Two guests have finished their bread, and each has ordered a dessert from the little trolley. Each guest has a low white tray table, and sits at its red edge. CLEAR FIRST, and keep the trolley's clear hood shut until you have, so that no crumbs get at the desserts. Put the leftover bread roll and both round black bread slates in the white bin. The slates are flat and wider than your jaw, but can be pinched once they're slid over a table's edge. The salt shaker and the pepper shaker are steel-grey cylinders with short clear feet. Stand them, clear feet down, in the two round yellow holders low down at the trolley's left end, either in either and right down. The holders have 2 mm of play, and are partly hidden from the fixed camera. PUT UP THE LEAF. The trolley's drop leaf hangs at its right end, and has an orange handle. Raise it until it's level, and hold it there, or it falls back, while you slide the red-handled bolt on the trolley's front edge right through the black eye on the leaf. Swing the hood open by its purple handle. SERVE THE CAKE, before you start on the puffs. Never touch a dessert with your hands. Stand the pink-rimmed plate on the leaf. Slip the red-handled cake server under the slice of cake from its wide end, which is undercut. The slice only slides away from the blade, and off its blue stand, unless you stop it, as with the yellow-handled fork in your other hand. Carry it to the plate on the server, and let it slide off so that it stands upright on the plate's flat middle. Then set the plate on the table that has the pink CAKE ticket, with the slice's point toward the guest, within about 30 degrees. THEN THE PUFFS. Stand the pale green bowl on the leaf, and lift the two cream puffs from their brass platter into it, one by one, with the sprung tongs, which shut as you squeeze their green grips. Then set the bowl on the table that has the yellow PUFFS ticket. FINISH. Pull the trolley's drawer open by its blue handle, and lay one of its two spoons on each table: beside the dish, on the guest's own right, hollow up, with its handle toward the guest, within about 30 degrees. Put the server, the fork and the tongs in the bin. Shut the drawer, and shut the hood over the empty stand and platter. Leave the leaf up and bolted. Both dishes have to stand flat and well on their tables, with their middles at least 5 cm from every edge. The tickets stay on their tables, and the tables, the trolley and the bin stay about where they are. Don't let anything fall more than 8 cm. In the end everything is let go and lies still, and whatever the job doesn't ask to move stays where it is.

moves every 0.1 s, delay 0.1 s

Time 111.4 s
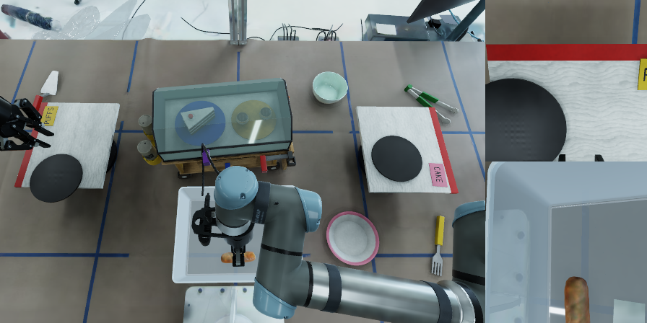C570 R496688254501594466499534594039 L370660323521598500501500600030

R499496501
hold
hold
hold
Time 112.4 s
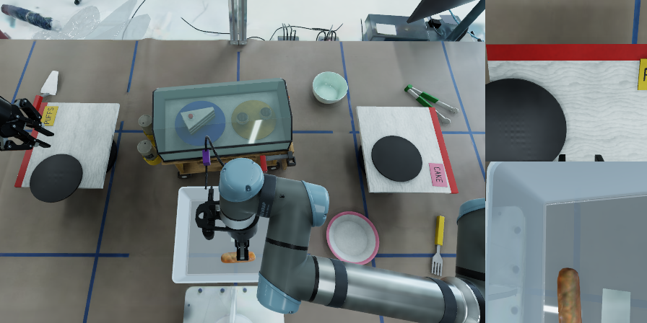C570 R504683264501595470498530595039 L370660323521598500501500600030

R599454577511499496500
R576464556508499497500
R573464548507499497500
R551475531505500497500
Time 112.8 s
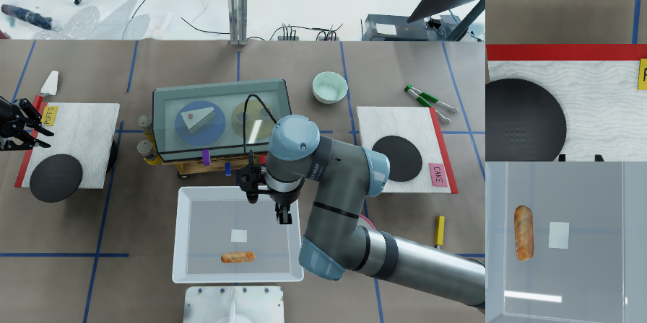C570 R524674280504597477498523597039 L370660323521598500501500600030

R537482522504500498500
R522489512
R512494506
R506497503
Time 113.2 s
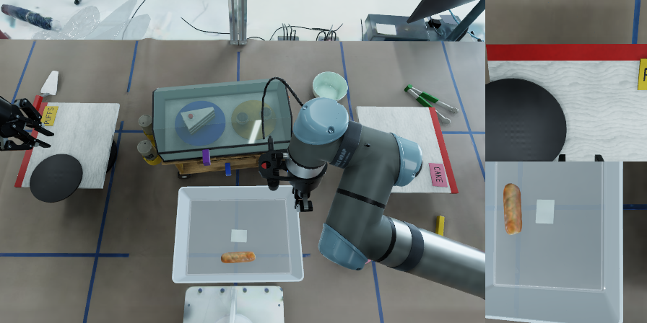C570 R534669286506598481499519598039 L370660323521598500501500600030

R504499501
R502500500
hold
hold
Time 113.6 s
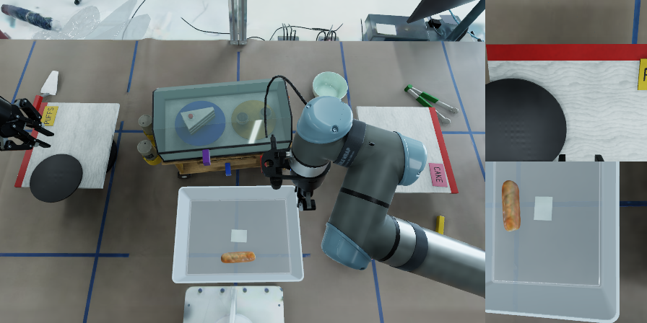C570 R535668287506598481499519598039 L370660323521598500501500600030

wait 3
R512501515501500499500
R549501555505500497500
R602497605510500493500
R597496598509500494500
R579496577507500495500
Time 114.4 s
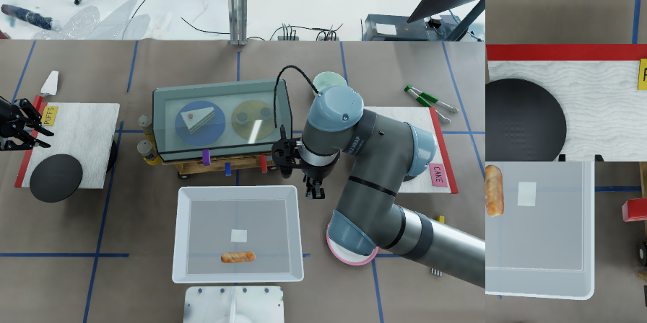C570 R548668302509599486499514599039 L370660323521598500501500600030

R613488593509500493500
R589489571507500495500
R634479592509501492500
R608482571507501494500
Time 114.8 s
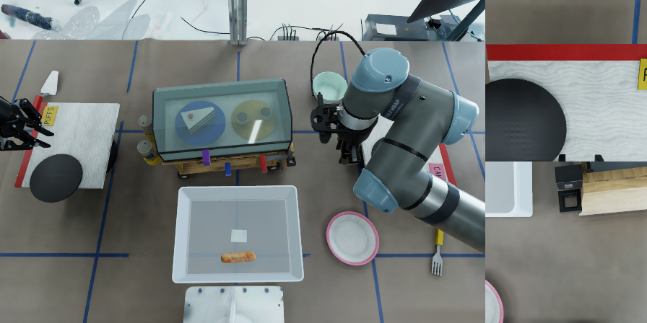C570 R568667319514599492500508600039 L370660323521598500501500600030

R629476574507501493500
R598481553505501495500
R589481544505501496500
R561487528503501497500
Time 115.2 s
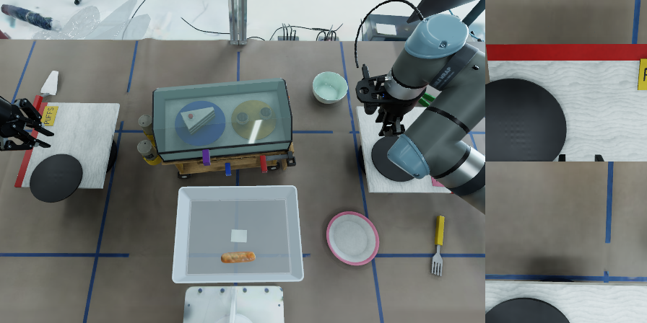C570 R596662336519598498501502600039 L370660323521598500501500600030

R540491517
R523495509
R512498505
R506499503
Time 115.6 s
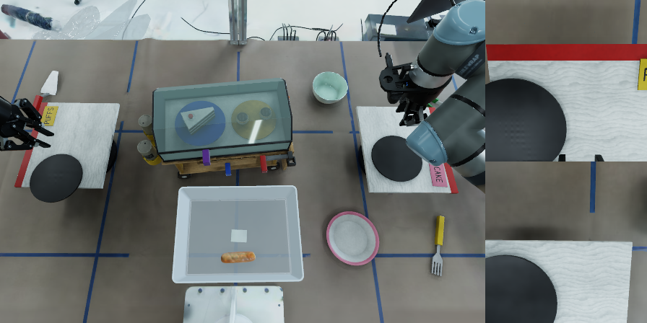C570 R608659341521598499501500600039 L370660323521598500501500600030

R503499502
hold
hold
R498500499
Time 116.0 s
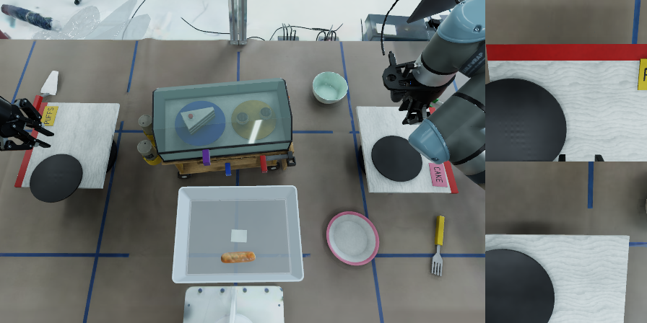C570 R609659342521598500501500600039 L370660323521598500501500600030

R498501499
R498501499
R498501499
R498501499
R498501499
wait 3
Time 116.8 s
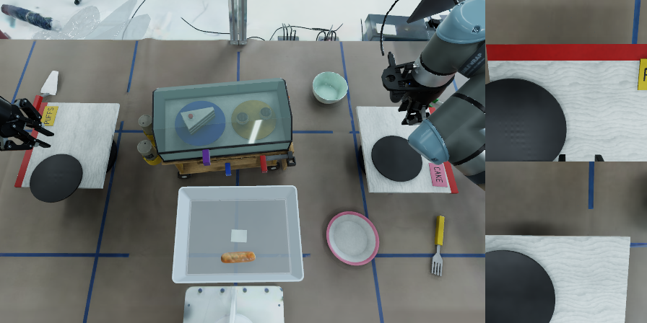C570 R609659341521598499501500600039 L370660323521598500501500600030

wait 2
R500505501500500503460
R500511501500500507460
R500517501500500510460
R502517501500500510490
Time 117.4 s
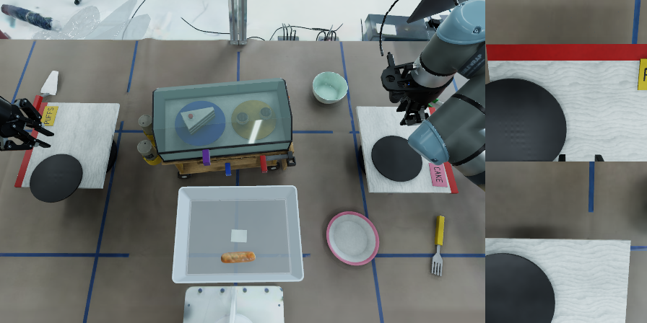C570 R608661341518598500501500600028 L370660323521598500501500600030

R502519501500500510472
R502521501500500510487
R502522500500501510500
R502524500500501511500
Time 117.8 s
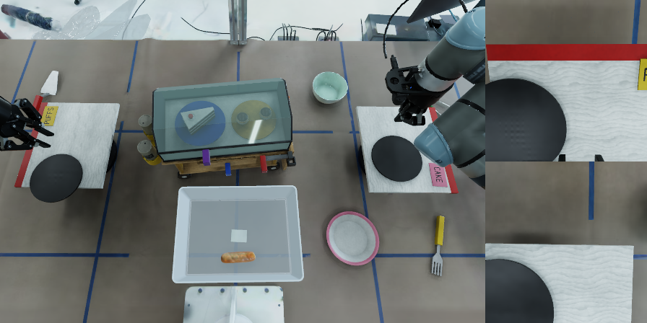C570 R608665342510600500501500600000 L370660323521598500501500600030

R502519500500501509500
R503519500500501507500
R503520499500500504500
R503522499
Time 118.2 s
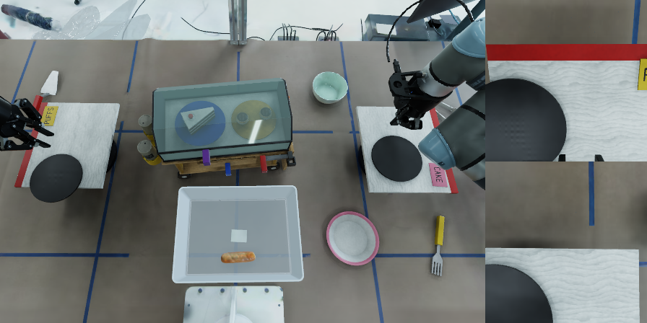C570 R607670342502600500501500600000 L370660323521598500501500600030

R502519499
R501517496
R502514495
R502509492
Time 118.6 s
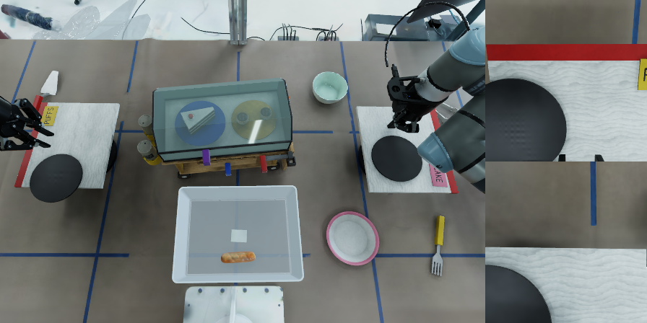C570 R608674341501600500501500600000 L370660323521598500501500600030

R502506489
R502504485
R501502481
R501501478
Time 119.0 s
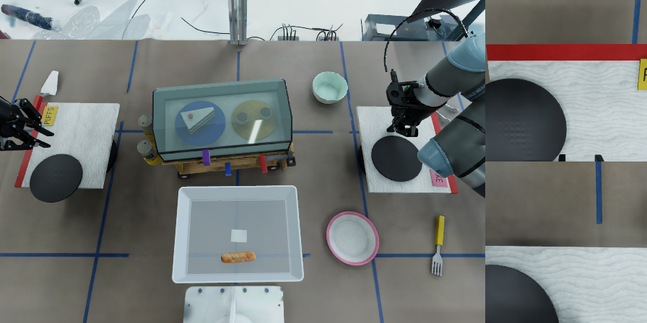C570 R608676338501600500501500600000 L370660323521598500501500600030

R501501476
R501500475
R501500475
R501500476
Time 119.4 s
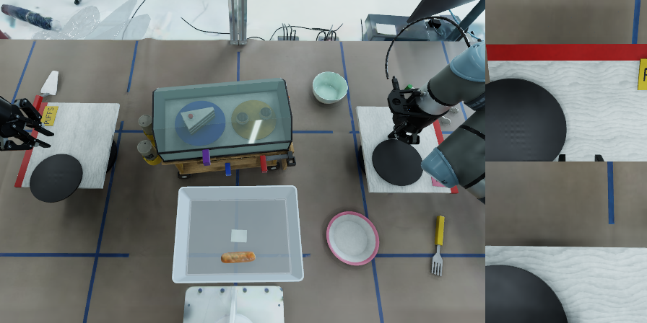C570 R608676333501600500501500600000 L370660323521598500501500600030

R501500476
R501500476
R501500476
R501500475
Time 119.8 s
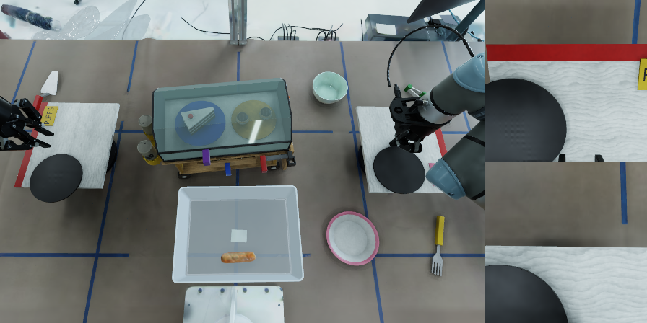C570 R608676328501600500501500600000 L370660323521598500501500600030

R501500475
R501500475
R501501476
R501501482
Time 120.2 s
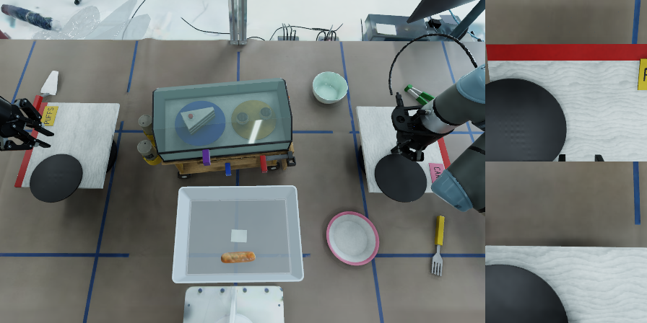C570 R608676322501600500501500600000 L370660323521598500501500600030

R501501488
R501494494500501499530
R501488499500501497530
R502483501500501496530
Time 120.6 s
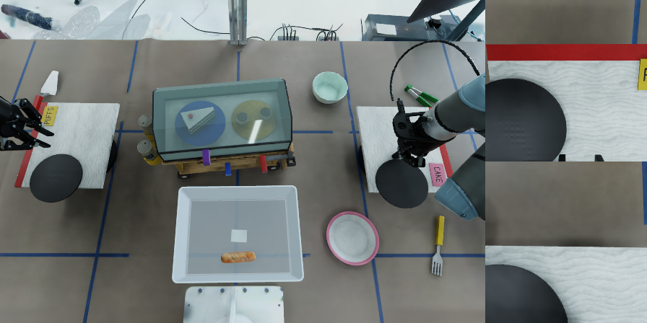C570 R607676318501600500501500600000 L370660323521598500501500600030

R502479504500500495530
R502476506500500494518
R502476506500500494500
R502475505500500492500
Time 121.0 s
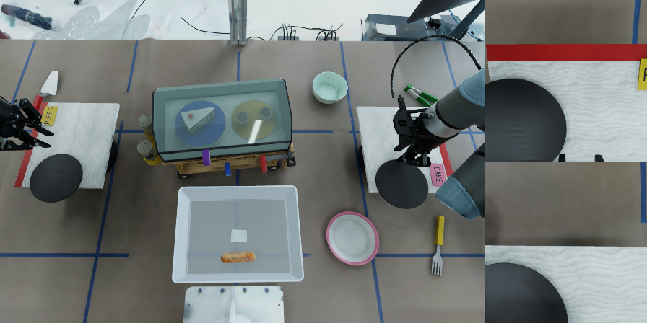C570 R608671319505600500501500600030 L370660323521598500501500600030

R502475504500500491500
R502474503500500490500
R502474503500500489500
R502474502500500488500
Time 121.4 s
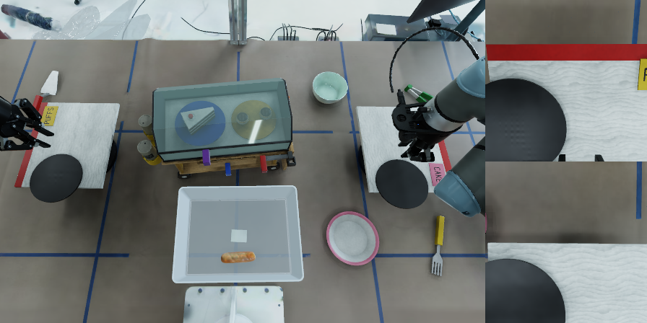C570 R608665319513599499501500600029 L370660323521598500501500600030

R502479502500500490500
R501486501500500493500
R501491501500500496500
R500495501
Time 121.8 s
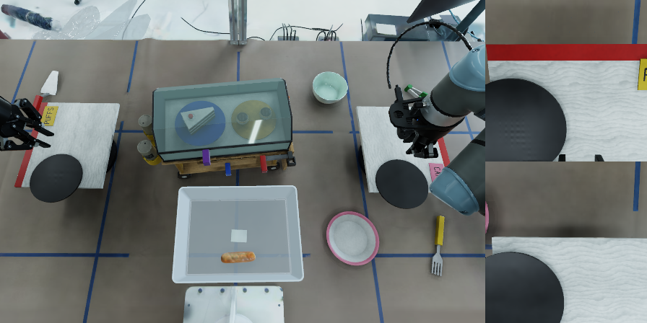C570 R608661319520598499501500600029 L370660323521598500501500600030

R500498501
hold
hold
hold
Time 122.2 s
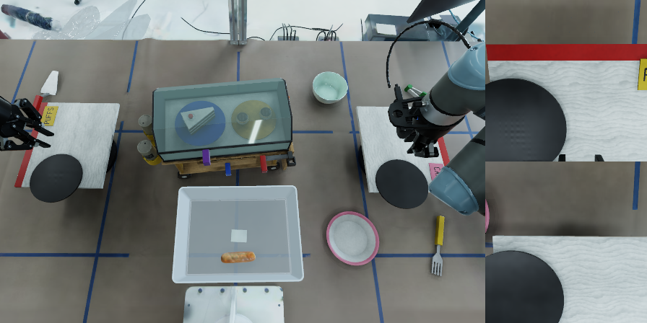C570 R608660319521598499501500600029 L370660323521598500501500600030

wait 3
R501502499500499499500
R502506495499498496500
R504512489497495491500
R507518480494492484500
R509523472491487478500
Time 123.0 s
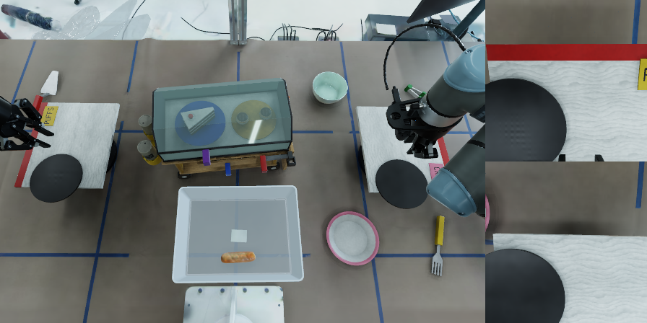C570 R609661319524597499500501600029 L370660323521598500501500600030

R512525464489482472500
R513523457486477466500
R514518452484472461500
R513510450481467457500
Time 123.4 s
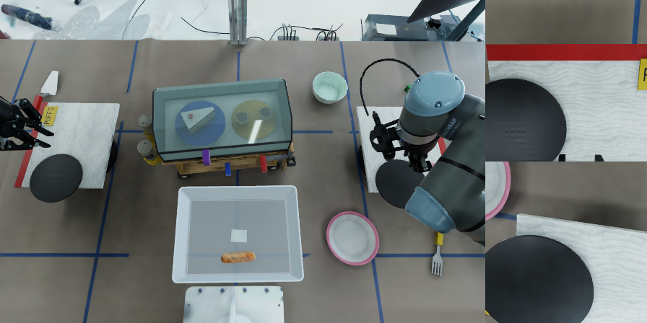C570 R611667311545589495488511599029 L370660323521598500501500600030

R510500450479462454500
R504489452477457452500
R496479456476454451500
R486470462474451451500
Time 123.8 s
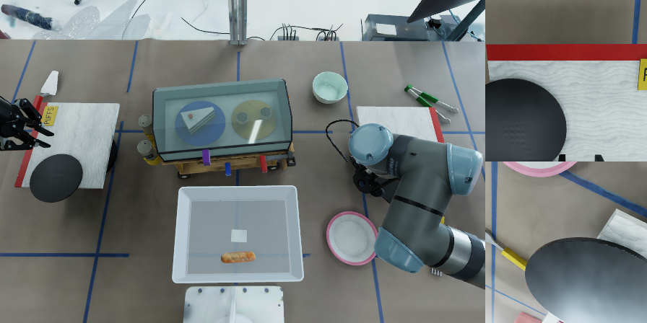C570 R614668299575566500468536588029 L370660323521598500501500600030

R475465468474450452500
R464462474474449454500
R455462479474451456500
R448465482476453460500
